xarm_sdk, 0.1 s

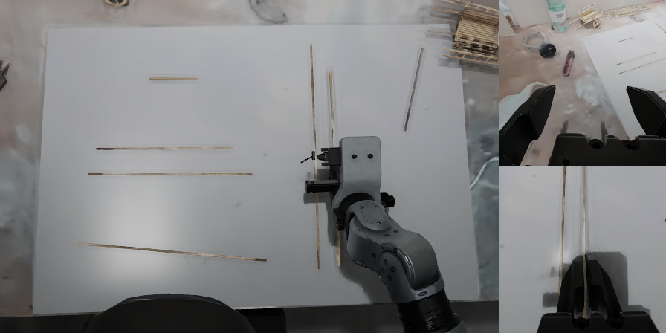R 266 -211 16, 61 4 -79, 5 -100 -1, 2. L 156 281 181, 77 -30 -57, -34 -94 3, 82. Camera 143 13 848, 14 -12 -98, 2 -99 12
right.set_servo_cartesian([266.1, -211.5, 15.5, -179.3, -37.5, 2.5])
right.set_gripper_position(22)
left.set_servo_cartesian([155.7, 280.9, 180.7, 176.7, -55.4, -17.2])
left.set_gripper_position(850)

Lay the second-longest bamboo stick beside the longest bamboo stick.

right.set_servo_cartesian([266.1, -212.4, 12.2, -179.3, -37.3, 2.5])
right.set_gripper_position(0)
left.set_servo_cartesian([155.7, 281.0, 180.8, 176.8, -55.4, -17.3])
